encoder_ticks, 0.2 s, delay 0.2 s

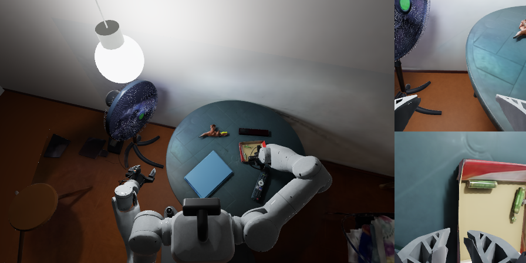R joints 28 -41 -75 -96 39 7 19, 436 -342 64, 28 8 -96, 96 5 29, 21. L joints 118 -78 -122 -133 1 50 -47, 360 301 170, 78 -22 -59, -26 -97 1, 79. Camera -102 -4 1391, 49 1 -87, -2 -100 -3
2369,1585,1195,955,2494,2130,2260,21,3386,1166,658,536,2060,2614,1517,79

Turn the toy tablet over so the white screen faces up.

2422,1544,1236,945,2467,2086,2398,46,3386,1166,658,536,2060,2614,1517,79
